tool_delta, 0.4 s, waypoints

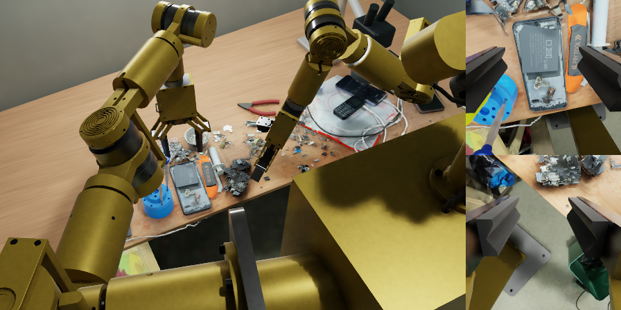R 64 827 671, -25 97 7, 42 4 91, 45. L -123 858 749, 1 100 1, 98 -1 21, 67. Camera 953, 0 76 65, 100 0 0

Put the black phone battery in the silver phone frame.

R500500500500500500501 L503499494501500499501
